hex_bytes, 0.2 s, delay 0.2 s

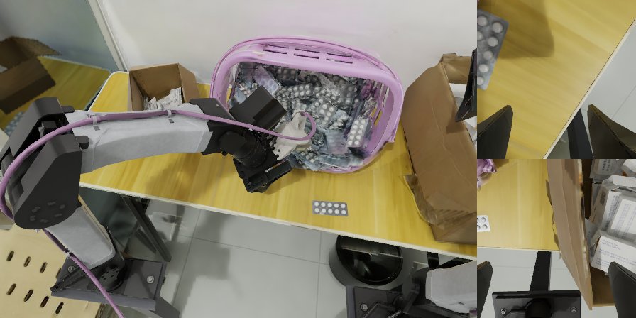R 421 403 348, 8 88 47, 99 0 -15, 87. L 45 614 350, 48 87 15, 31 -1 -95, 57. Camera 716, 0 84 54, 100 0 0

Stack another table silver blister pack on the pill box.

8008008008008008000008A687388B7AF7F78835A8
